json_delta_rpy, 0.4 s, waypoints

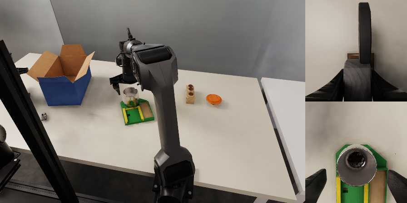R 373 -65 95, 22 9 -97, 43 -90 1, 93. L 310 457 82, 19 14 -97, 58 -81 0, 34. Camera -316 -294 630, 75 15 -64, 20 -98 1

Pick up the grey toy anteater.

{"left": {"position": {"x": 0.9, "y": 0.8, "z": 6.5}, "rotation": {"roll": 0.2, "pitch": -0.6, "yaw": -0.1}, "grip": 0.00}}
